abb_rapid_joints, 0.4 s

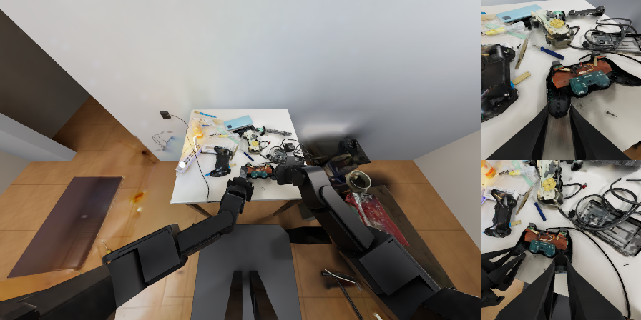R joints 1 21 30 -113 -25 -23 65, 453 -121 84, 48 28 -83, 22 -96 -19, 17. L joints 5 -16 -63 98 16 44 -33, 438 14 24, 73 -24 -64, -32 -95 0, 32. Torso joints 53. Base. Camera 219 26 582, 50 1 -87, 1 -100 -1
T_ROB_R: MoveAbsJ [0.9,20.5,29.8,-112.9,-25.0,-23.4,65.3], vmax, fine, tool0;
T_ROB_R: g_MoveTo 17.3;
T_ROB_L: MoveAbsJ [4.6,-16.4,-62.9,97.6,15.9,43.9,-33.0], vmax, fine, tool0;
T_ROB_L: g_MoveTo 31.7;
Set_torso [52.7];
Set_base [0.0,0.0,0.0];

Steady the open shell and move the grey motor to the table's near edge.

T_ROB_R: MoveAbsJ [1.0,20.5,29.9,-113.2,-23.8,-23.5,68.7], vmax, fine, tool0;
T_ROB_R: g_MoveTo 12.2;
T_ROB_L: MoveAbsJ [4.6,-16.4,-62.9,97.6,15.9,43.9,-33.2], vmax, fine, tool0;
T_ROB_L: g_MoveTo 53.3;
